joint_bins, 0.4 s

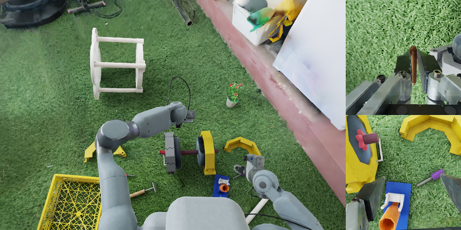R joints -83 30 20 130 98 -40 54, 345 -282 276, 43 4 -90, -1 -100 -5, 70. L joints -20 -73 86 -67 -41 43 31, 604 53 226, 25 -4 -97, -97 -7 -24, 9. Camera 63 58 1472, 43 2 -90, 3 -100 -1

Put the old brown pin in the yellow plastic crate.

153 128 98 147 182 145 192 176 102 165 157 99 132 100 138 0
